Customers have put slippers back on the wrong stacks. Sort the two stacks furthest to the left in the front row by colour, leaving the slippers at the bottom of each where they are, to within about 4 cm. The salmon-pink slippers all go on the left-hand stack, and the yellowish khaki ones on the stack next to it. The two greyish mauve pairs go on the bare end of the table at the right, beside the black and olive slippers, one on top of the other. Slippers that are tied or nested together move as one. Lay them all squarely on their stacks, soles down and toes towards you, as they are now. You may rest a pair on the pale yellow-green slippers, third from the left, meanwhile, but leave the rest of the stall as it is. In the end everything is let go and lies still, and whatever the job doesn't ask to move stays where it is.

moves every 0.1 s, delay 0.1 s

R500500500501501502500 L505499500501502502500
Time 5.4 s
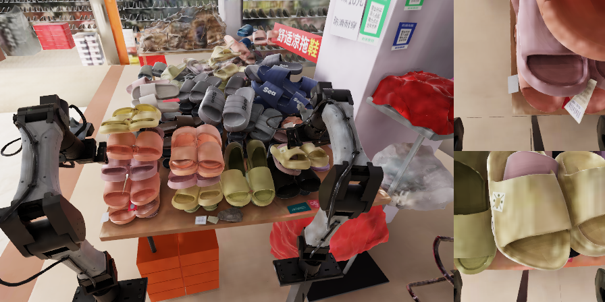C536 R569617426492589545599502516098 L395615398494588547599498515098

R500500499501503504500 L509498501501503504500
R498499498504506510500 L521495501503507509490
R497496497506510516500 L529490502505510514490
R495493494508513520492 L533488500507512517486
R493490494509514523492 L532488500507511519491
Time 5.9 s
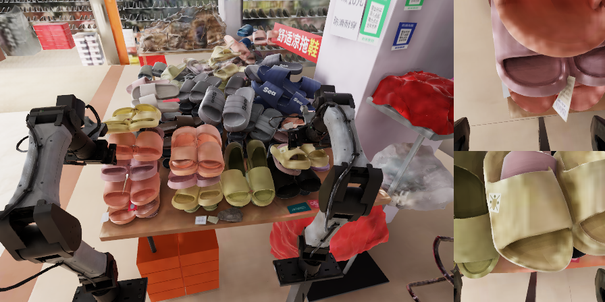C536 R570618425487587548599511508095 L406615399494586551600508499084

R492490494509514524492 L531489501507510520487
R492491494509514525495 L529489502507509521491
R491492494508513526494 L527488503508508521487
R490492493508513526500 L526487503509508521491
R490491494508513526494 L527486505509508521487
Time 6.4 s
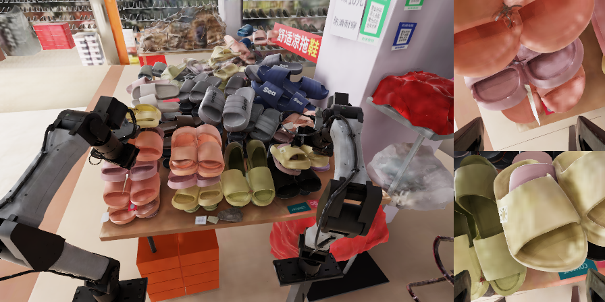C536 R570618424476575562593537492083 L424612399487579559592533477064

R490491494508513526500 L527487508509508521491
R491491494507514526494 L527487512510508521489
R492492493507513526500 L525484514511509520493
R492492493507513527494 L524482518512510520491
R492492493507513527500 L525481521512512520494
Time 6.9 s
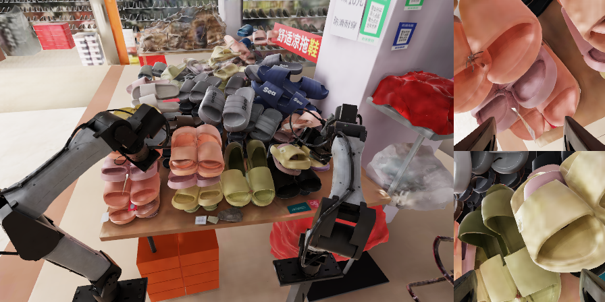C536 R569617422470559575576562482074 L439612402480570568575556464047

R492492493506513527494 L524482524511513521493
R493493493505513527500 L523483526510514521500
R494494493505513527494 L521485529509515522495
R495495493505514527500 L520488530508516524500
R496495493505514527494 L518493531506517526500
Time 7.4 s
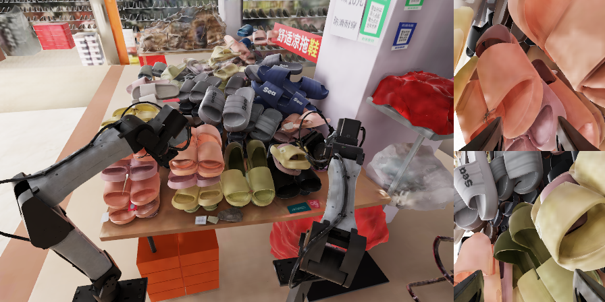C536 R567615420470540586552583479064 L450608414481556581555574462038

R497496494504513527500 L517500530504516527500
R498497495502510521500 L509503521501512523500
R499498496501509519500 L507504519500511521500
R499498498502509516500 L506501519501509518500
R499497497503508514500 L506501520502508516500
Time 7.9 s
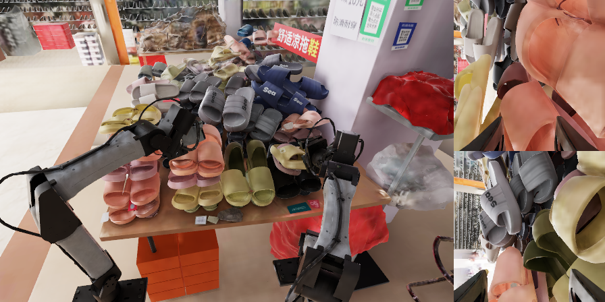C536 R566614418473527592528594481060 L458607423485547587530586459038

R501497497502508513500 L505504517501507515500
R502497498502507511493 L504504514500506513495
R501497499502506509493 L503503512500505511495
R500497498502505507500 L502503511500504509500
R501497498502505506500 L502503511500504508500
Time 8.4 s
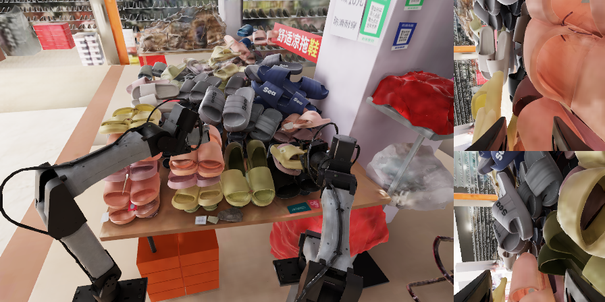C536 R566614418476522595515597481054 L461607429486542589516590460034

R501496498502505506500 L503504511500504507500
R501496499503505506500 L504504510500504507500
R501496499503504505500 L503504508499504505500
R502497499502503503500 L501504506499502504500
R502497499501502502500 L500503505
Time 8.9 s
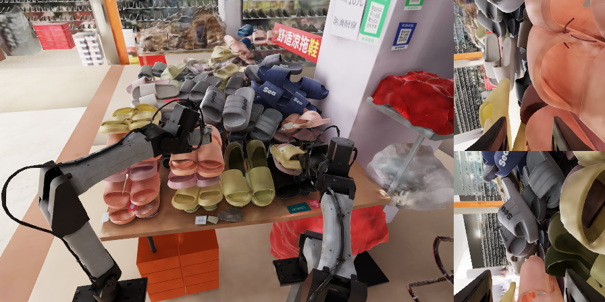C536 R566614417479519596508598482054 L462608431487541590509591460034

R501496499 L500502504
R501496499 L499502504
R501496499 L499502503
R500497499 L499502503
R500498499 L500502502
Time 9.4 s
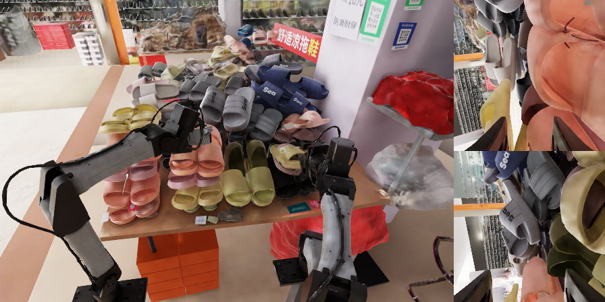C536 R566613417480518596507598483054 L462608432487541590508591460034

hold
hold
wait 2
L499504507
L498510514500501499500
L496519522
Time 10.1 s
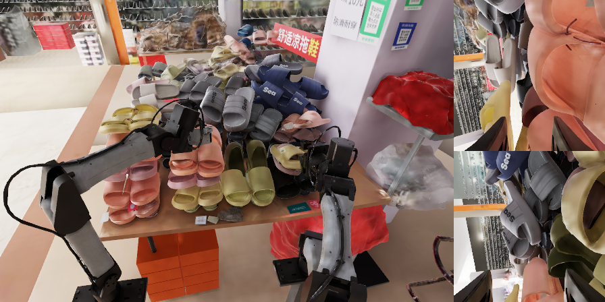C536 R566613417480518596507598483054 L461609434487540591509592461034

L496526526497503501500
L498526527497503501500
L499524526497504501500
L501518522498503501500
L500514519498503501500
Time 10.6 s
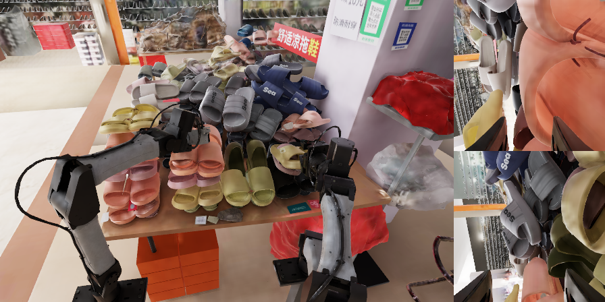C536 R566613417480518596507598483054 L459618446488541590509591460034

L501511516
L501507515
R496500500 L501503513
R492500500 L502500512
R485502499 L502500509
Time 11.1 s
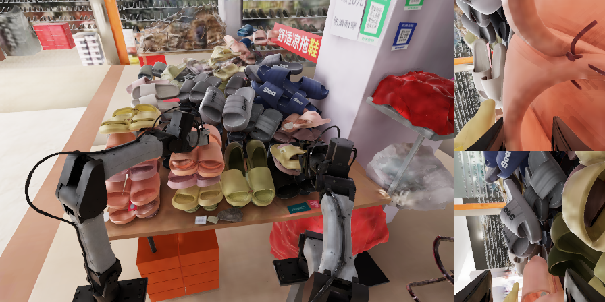C536 R564613417478518596508598483054 L458622451489542590508591459033

R481504499 L502499507
R480506499499505500500 L502499507500500500466
R483510501497508500500 L502499507500500499466
R486512502497510500500 L502499504498500500488
R487512503498512500500 L503498500497501502490
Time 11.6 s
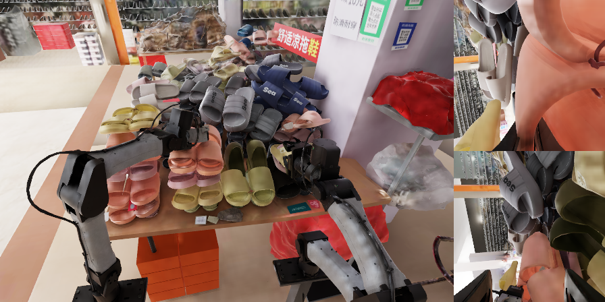C536 R549613414468517593510598485054 L458620453489540591509592461010

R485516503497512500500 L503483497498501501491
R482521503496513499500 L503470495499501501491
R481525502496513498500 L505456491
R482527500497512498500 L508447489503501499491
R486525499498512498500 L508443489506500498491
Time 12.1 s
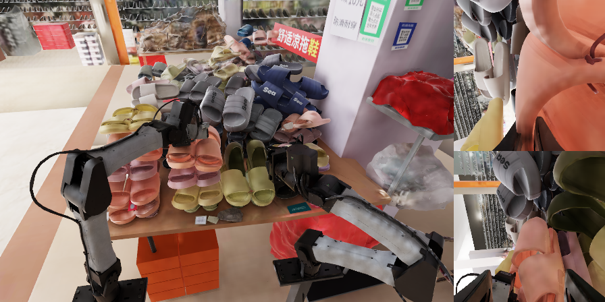C536 R534618412468518593509598484054 L457614451487546588506589454010

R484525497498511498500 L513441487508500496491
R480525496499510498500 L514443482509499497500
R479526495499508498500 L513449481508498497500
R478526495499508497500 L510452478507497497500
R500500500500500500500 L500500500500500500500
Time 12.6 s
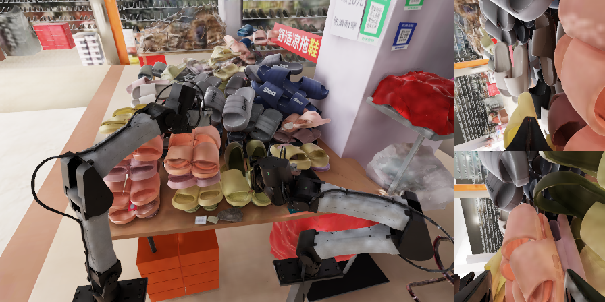C536 R521625409471520594510598482054 L463597445490542590504591458000

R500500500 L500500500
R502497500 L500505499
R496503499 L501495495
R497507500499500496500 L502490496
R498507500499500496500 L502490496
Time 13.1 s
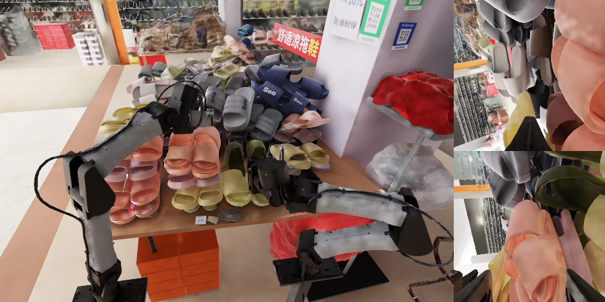C536 R522624408470518594507598483054 L463599446489544589503590456000

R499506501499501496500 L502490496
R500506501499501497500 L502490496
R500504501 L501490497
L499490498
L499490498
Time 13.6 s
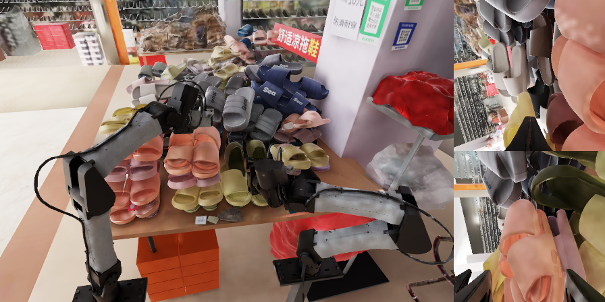C536 R521625408470520593509598482054 L463599446489544589503590456000

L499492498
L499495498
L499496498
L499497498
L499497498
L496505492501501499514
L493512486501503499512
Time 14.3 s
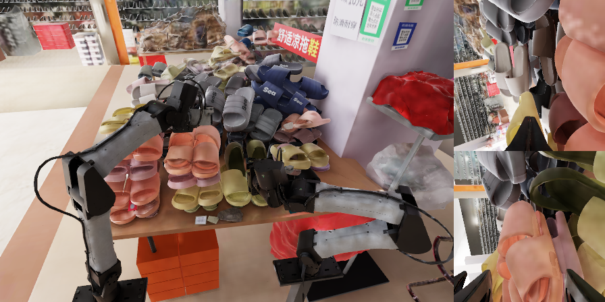C536 R521626409471520594510598482054 L463597445490542590504591458003

L494515487500503500508
L496521489498504501521
L497525492498504502522
L497529492497504502511
L497525492497504502500
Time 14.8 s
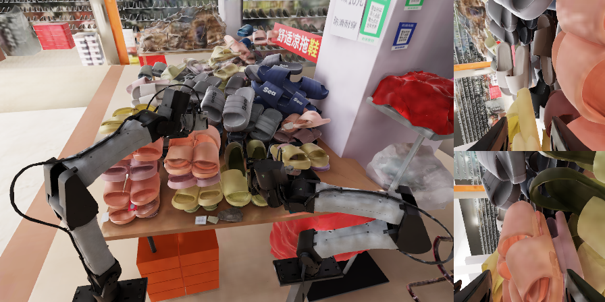C536 R521626409471520594510598482054 L460600440494540592507592461033

L498521493497504502500
L498519495498504502500
L499519496498504503500
L499521495497504503500
L498521496497503503500
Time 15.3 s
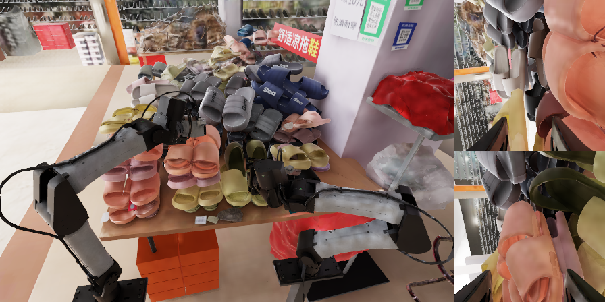C536 R521626409471520594510598482054 L459603437497539592506592461033

L499518497497503503500
L499516499497502503500
L499514500498502503500
L499514501498501503500
L499514501497501503500
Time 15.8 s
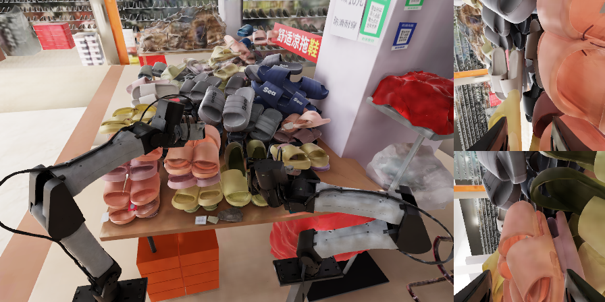C536 R521625409471520594510598482054 L459605436498539592506592461033

L499513501497501503500
L499512501498501502500
L499509502
L499504502
hold
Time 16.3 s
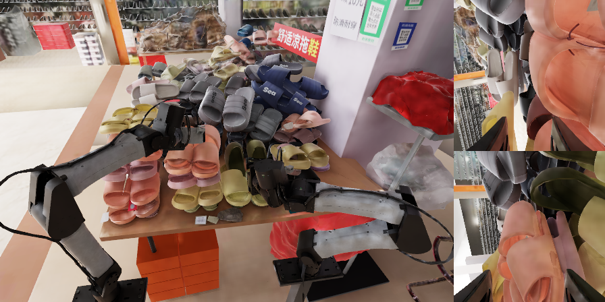C536 R521625409471520594509598482054 L459608436498541591503591459033

hold
hold
L499505507
L499510514
L498519521
L500528526497500502500
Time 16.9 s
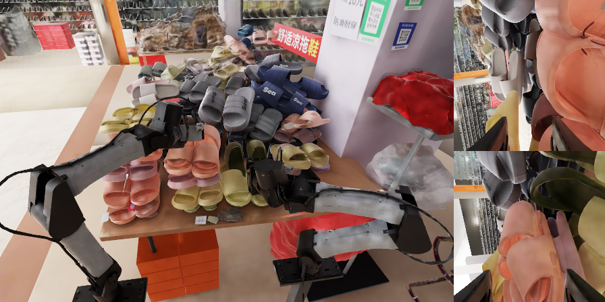C536 R521625409471520594509598482054 L457607439498538593506593463033

L501533527495500502500
L502531525496500502500
L503522517497501501500
L503518515497501501500
L503517515497501501500
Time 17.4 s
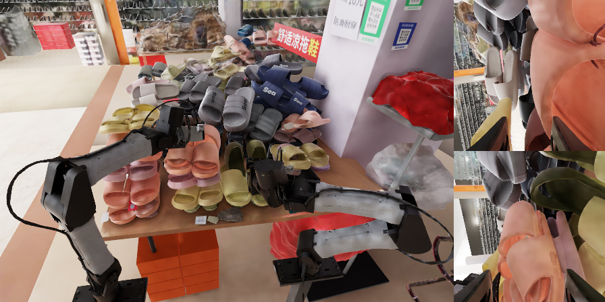C536 R521625409471520594509598482054 L457614448497539592506592461033

L503515514
L503512513
L503507513
L503505512
L503504512500501500494
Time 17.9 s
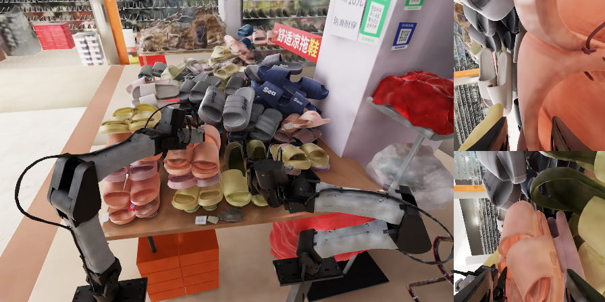C536 R521625409471520594509598482054 L456619451497542591505591458033

L504502513501501500494
L503500511
L503500510
L503499510
L504498509500500500472
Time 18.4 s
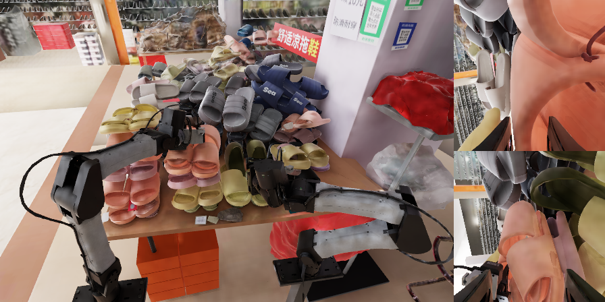C536 R521625409471520594509598482054 L456621454497542591504591458027

L504497508501500499472
L503499505499500501486
L502502504499500502488
L502502504499500502489
L502502504499500502490
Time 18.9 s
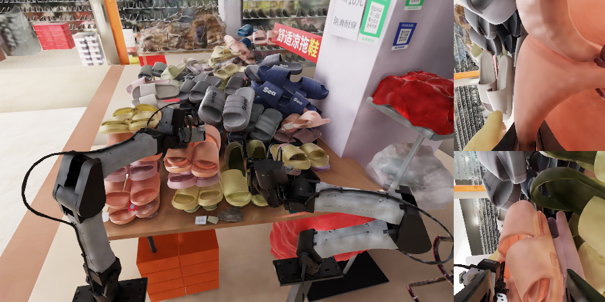C536 R521625409471520594509598482054 L457620455498541591506591460011

L502501503
L501502503
L501502502
L501502501
L500502501
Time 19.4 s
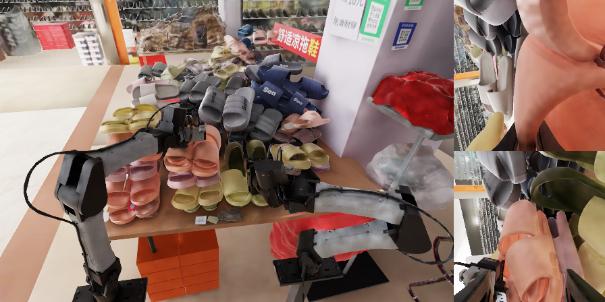C536 R521625409471520594509598482054 L457619456498541591505591459010

L500502501
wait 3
L501498499
L501495499
L502486498501498500490
L502477497502497499490
L502464495504495498490
L502452492506494497490
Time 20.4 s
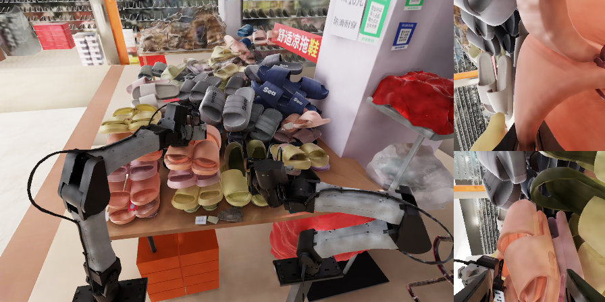C536 R521625409471520594509598482054 L458618456496544590502590456010

R496503499 L504442487507494496490
R492506497 L505433482509493494490
R491507497501501499500 L506432484512494492490
R485512496 L505427480514494489490
R480518495501504499500 L503427476513493489490
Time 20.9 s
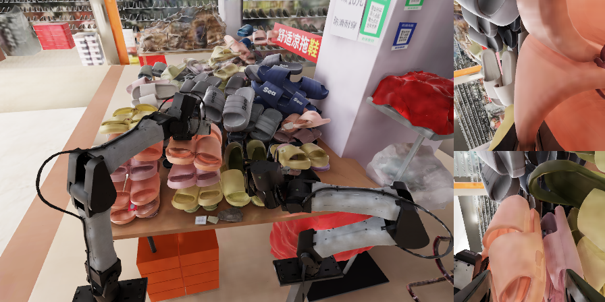C536 R517626408469519593510598483054 L462608452490545589497589454010

R479523494500504498500 L502430474512493489490
R479525493501505499500 L502429472513493488490
R478524493501505500500 L500431469513494488490
R481524494501505499500 L498434469512494488490
R479524494501505499500 L497435467512494488490
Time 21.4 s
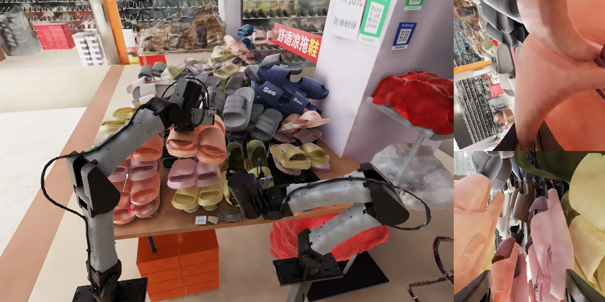C536 R504636404471521593514598483054 L465593443488544589497590456010

R474520493501504501500 L495436465512494488490
R476516494501504502500 L494442468512495488490
R476513494501503503500 L493449474512495488490
R478510495502503504500 L490457480511495488490
R479510495502502503500 L490464483509495489490
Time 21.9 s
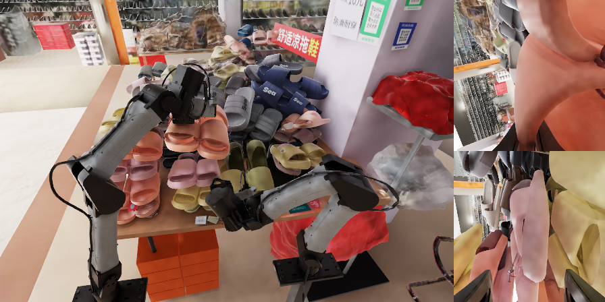C536 R492644402472520594513598483054 L467582434488540591498591459010

R484510496 L490467484508495489490
R487507497 L491469486509495489490
R489505497 L491470488509496488490
R491504498 L490471489509496489490
R493504498 L490471489509496489490
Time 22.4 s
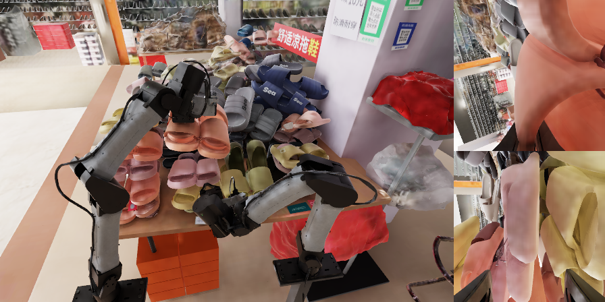C536 R485647400472519594512598484054 L467581433487541590498591459010

R494504498 L490471489509496489490
R494504498501501501500 L490471489509496489490
R494503498 L491473490508497489490
R496503498 L491477491506498491490
R498502499 L491482491505499494490
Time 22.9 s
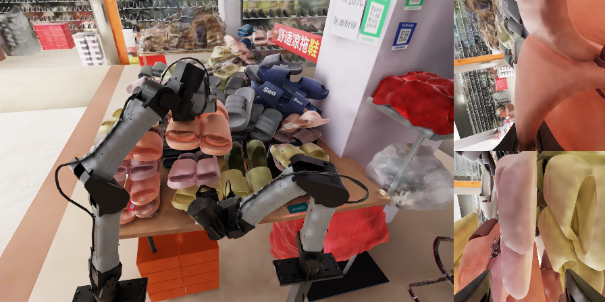C536 R482649400472519594512598484054 L466577432487537592505593463010

L493486493503499496490
L495494495
L500503500
L504508503498501502490
L504508503498501502490
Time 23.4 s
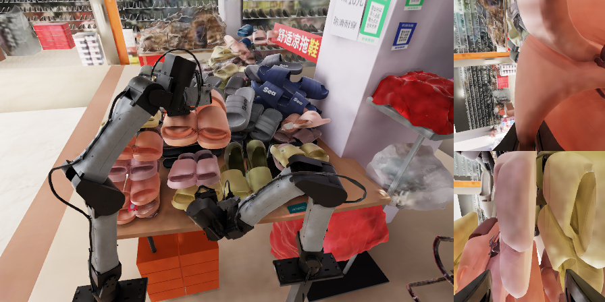C536 R482649400473519594512598484054 L463572430487533593510594468010

L504508503498501502490
L504508503498501502490
L504507503498501502490
L503506502
L503505502
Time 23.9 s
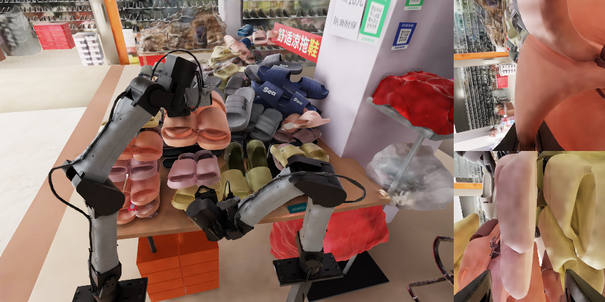C536 R482649400473518595511598484054 L464572430487534593510594467010

L503504502
L502501501
hold
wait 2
R498498497500499499500 L500497500501500500490
R496495495501499497500 L500495500502500499490
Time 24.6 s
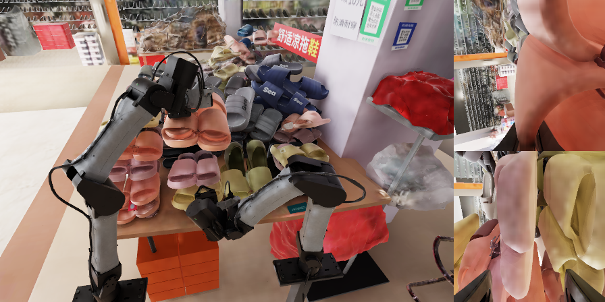C536 R482649399473518595511598484054 L464574430487535593508594466010

R497495503502503497500 L498489498505499497491
R500496513503508498500 L495484496507498495490
R503499523501510497500 L491480493508498495491
R506500529500509496500 L484473488510497494491
R506498532497507498500 L480467485512496493490
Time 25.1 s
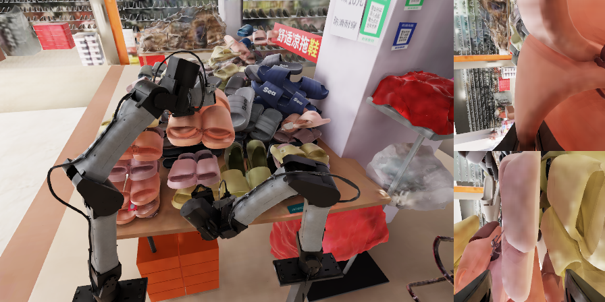C536 R481648403480518596513598485054 L467571432490529595513595472010

R504500530496503498500 L479467484511495494491
R501501521496500499500 L482475487508496496491
R499503517497500499500 L486483490505496497491
R498503515498501499500 L489489492504497498490
R499502515 L490490493503497498491
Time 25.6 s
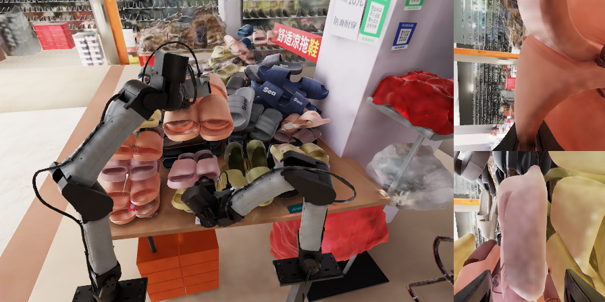C536 R482648412485521597513597481054 L463563429489520597519596482010

R500502513498501499500 L490491493503498498491
R500502513497501498500 L490490493503498498491
R500502512497501498500 L490491492502498498491
R501502510 L490491492502498498491
R501502508498500500470 L490490492502498498491
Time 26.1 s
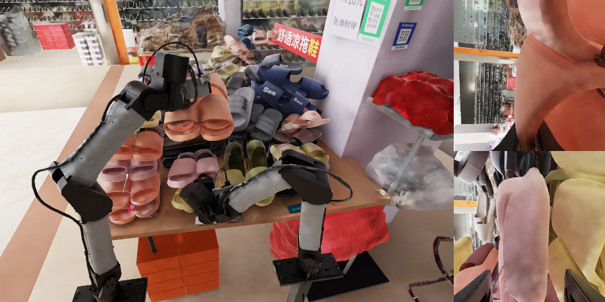C536 R482648413486522597514597480054 L463563430488520597519597483010

R502502507498500500470 L490491493502498498491
R501502506499500500486 L492493494
R501501505 L496496497
R502500504
R501499503 L502502502
